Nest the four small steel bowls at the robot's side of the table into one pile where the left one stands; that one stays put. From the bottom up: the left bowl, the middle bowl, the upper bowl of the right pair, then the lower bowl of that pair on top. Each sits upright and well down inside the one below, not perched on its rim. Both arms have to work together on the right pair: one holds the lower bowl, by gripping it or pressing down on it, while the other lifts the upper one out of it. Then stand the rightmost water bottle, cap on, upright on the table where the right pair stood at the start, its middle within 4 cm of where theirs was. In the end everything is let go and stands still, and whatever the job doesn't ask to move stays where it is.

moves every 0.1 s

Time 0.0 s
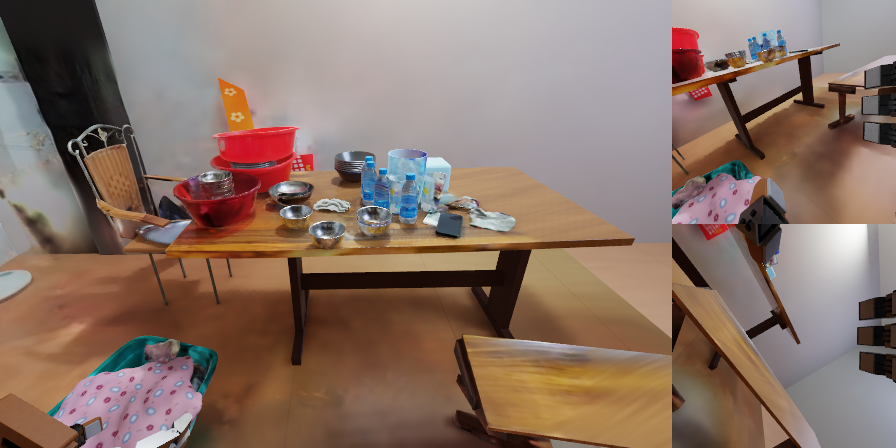C528 R609647318502536593400502502114e606646227 L394646339503537593594467510121e360630267 E500526

R497491510497501493500 L511493502498496499493
R491482520493501486500 L523487504495492496493
R488477524493501484500 L528483506495491495500e507505496
R489477523493501484500 L528483505494491495500e503503495
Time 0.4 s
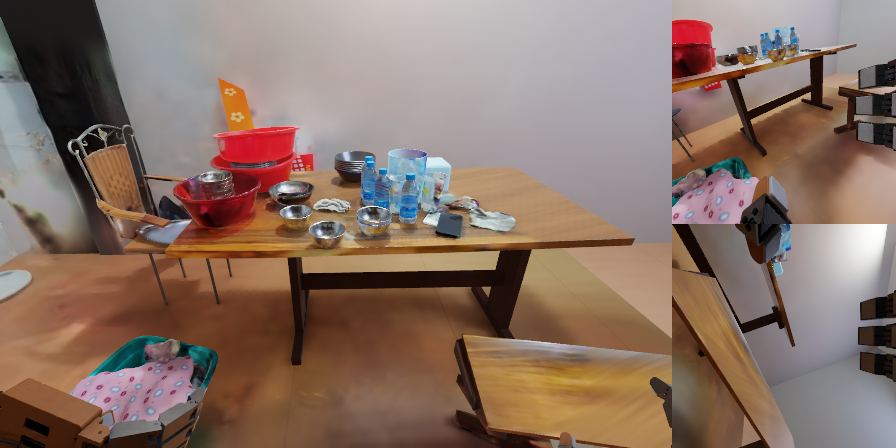C528 R607641326514544589402521504114e610645227 L402641342493543590591465524114e364633267 E500526

R489478523492501484500 L528483504494491495500
R489478523491500484500 L529483505495491495500
R489478522491500485500 L529483505495491496500
R489479521491500485500 L528483505494491496500
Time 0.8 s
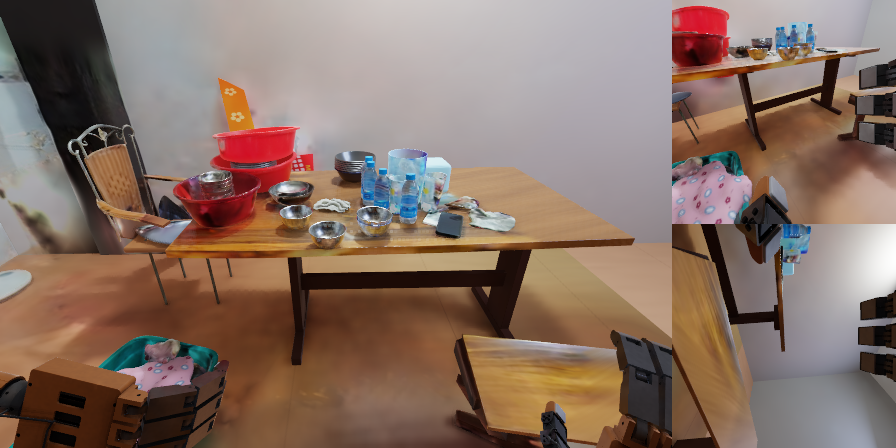C528 R603631337526551582410543502114e617644227 L413634343483552584584464540115e369635267 E500526

R489479521491500485500 L527483505494492495500
R489478520491500485500 L527483506495491495500
R489478519491500485500 L528483506495491496500
R489479519490499485500 L528483505494491496500
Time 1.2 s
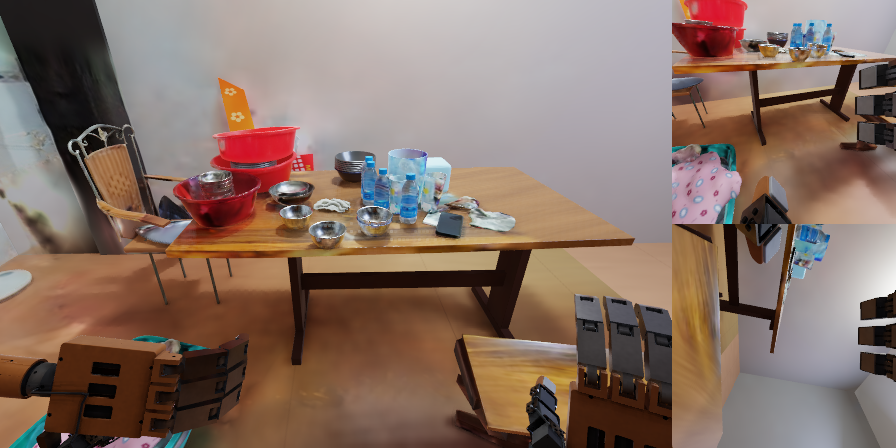C528 R600622346539555574422562496114e624642225 L423627345474560576576463554115e377637269 E500526

R489479518490499485500 L528482505494491496500
R490479517490499485500 L528483506495491496500
R490480516490498485500 L528483506495491496500
R490480515489498485500 L527483505494491496500
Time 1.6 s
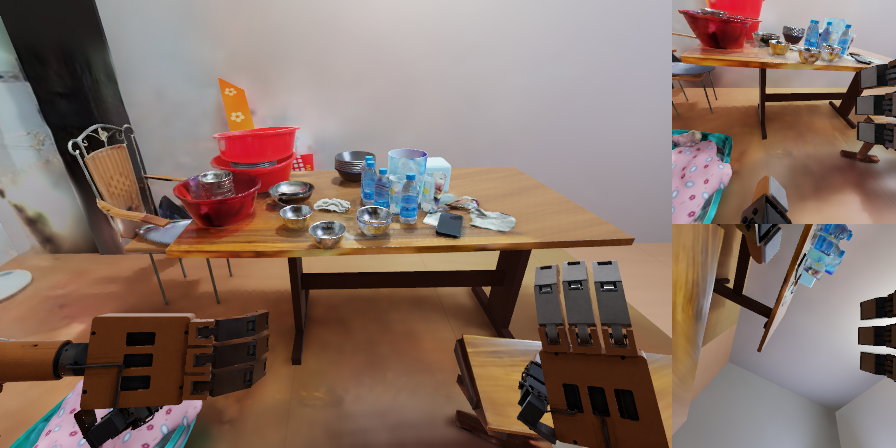C528 R596613353551555566438577485114e631639225 L434620347467567566565465568115e386637272 E500526

R489480514489498485500 L527482506495491496500
R489480514490497486500 L528482506495491496500
R489480513490497486500 L528483505494491496500
R490479512489497485500 L528483506494491496500
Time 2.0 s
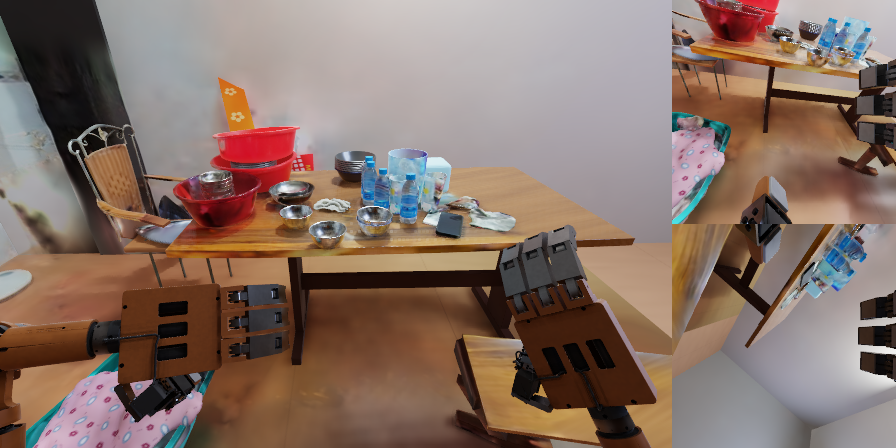C528 R593604360561552559456585471114e633637225 L445613350462574555552468579115e393636276 E500526

R490479510489496485500 L527483506495491496500
R489480509490496486500 L527482505495491496500
R490480509490496485500 L527482505495491497500
R490478509489496485500 L527482505495490497500
